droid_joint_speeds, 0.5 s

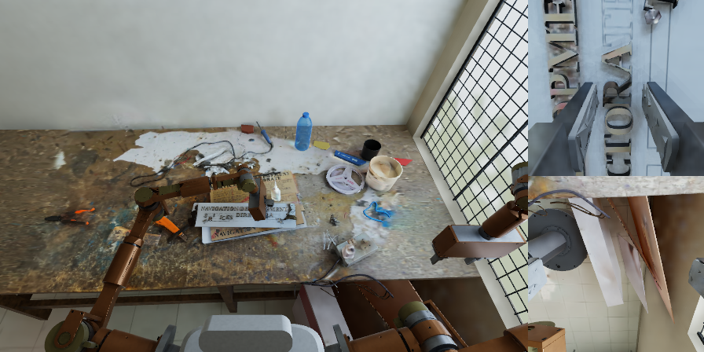R joints 65 5 -9 -115 136 124 64, 196 -532 333, -1 2 -100, -1 -100 -2, 84. L joints -5 86 -8 -65 -102 74 18, 521 -28 43, -5 -27 -96, -100 3 4, 24. Camera -85 -40 1053, 63 1 -78, 0 -100 -2

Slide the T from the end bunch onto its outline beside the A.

[0.00, 0.00, 0.00, 0.00, 0.00, 0.00, 0.00, 0.00, 0.01, 0.01, -0.04, -0.03, 0.01, -0.07, 0.02, 0.72]
